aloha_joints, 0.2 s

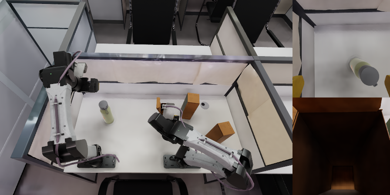R joints 56 46 37 -51 43 48, 199 -136 169, 77 -8 -64, -8 -100 3, 66. L joints 12 77 98 -83 8 10, 278 267 317, 48 -3 -88, -1 -100 3, 94. Camera -172 -13 931, 54 -2 -84, 0 -100 3
[0.209, 1.347, 1.711, -1.455, 0.131, 0.181, 1.00, 0.975, 0.810, 0.654, -0.893, 0.752, 0.835, 0.70]

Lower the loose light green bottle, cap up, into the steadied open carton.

[0.209, 1.347, 1.711, -1.455, 0.131, 0.181, 1.00, 0.971, 0.805, 0.688, -0.902, 0.754, 0.832, 0.67]
